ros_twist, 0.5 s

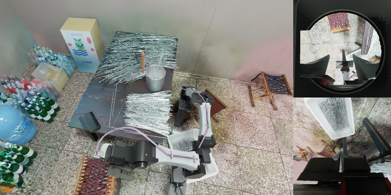R -97 75 488, -1 -10 -99, 99 13 -2, 2. L 281 348 805, 49 -2 -87, -1 -100 2, 87. Camera 148 500 1594, 12 -56 -82, -98 -21 0

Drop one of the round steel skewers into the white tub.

right_twist: {linear: {x: -0.134, y: 0.017, z: -0.231}, angular: {x: -0.16, y: 0.24, z: 0.53}}
right_gripper: {position: 0.000}
left_twist: {linear: {x: 0.000, y: 0.000, z: 0.000}, angular: {x: 0.00, y: 0.00, z: 0.00}}
left_gripper: {position: 0.087}
